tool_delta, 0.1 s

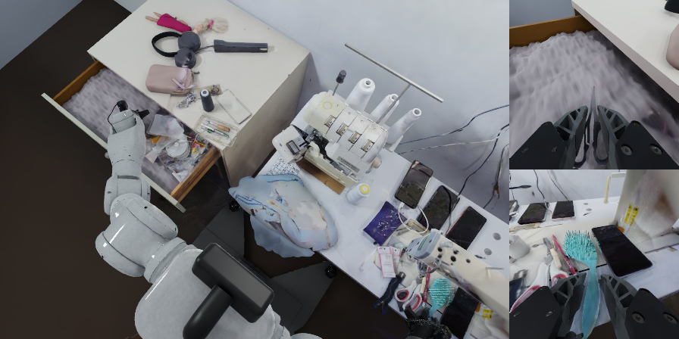R 529 1022 -138, 64 64 43, 56 0 -83, 25. L -511 1161 610, -28 77 58, 90 0 43, 15. Camera 1044, 0 95 31, 100 0 0

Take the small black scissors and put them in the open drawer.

R499500503500500500499 L499501504500500500485
